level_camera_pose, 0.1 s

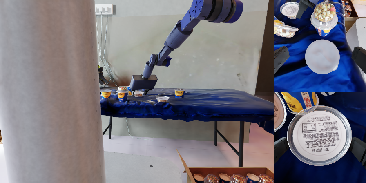R 14 190 954, -23 76 61, 94 1 33, 82. L -199 105 874, 70 71 -6, -8 -1 -100, 81. Camera 217, 0 18 98, 100 0 0
R503548488477576561594501533082 L450526468570571494492499400081

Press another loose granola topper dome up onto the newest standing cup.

R503548490477575562594501533082 L450526468570571494492499400082
